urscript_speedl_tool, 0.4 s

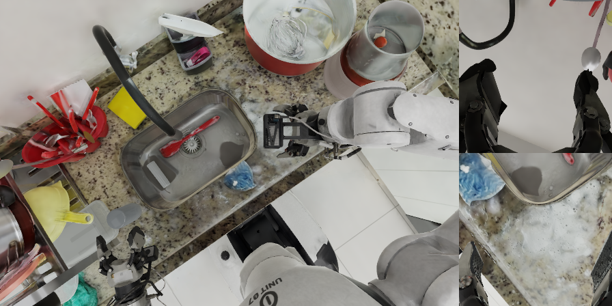R 123 591 84, -53 85 0, -1 0 100, 113. L -273 578 -164, -24 1 97, -97 0 -24, 73. Camera 937, 0 100 6, 100 0 0

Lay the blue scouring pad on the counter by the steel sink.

halt
